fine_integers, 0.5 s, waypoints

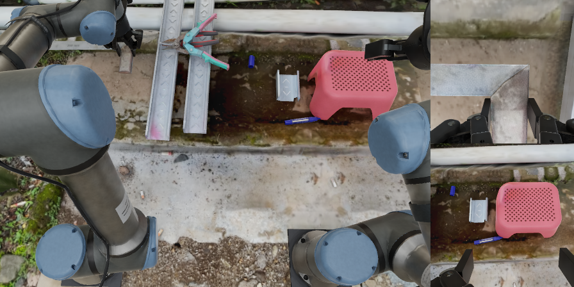R 370 -376 411, 47 0 -88, -2 -100 -1, 88. L 603 264 102, 0 1 -100, 1 -100 -1, 40. Camera -34 -37 973, 36 2 -93, 2 -100 -1
36989,-37631,41116,-30456,395,-7562,8759,60300,26363,10151,-31314,-209,-47,3998

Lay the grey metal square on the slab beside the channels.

36990,-37631,41116,-30457,395,-7562,8760,60176,26421,6638,-31328,-220,31,13
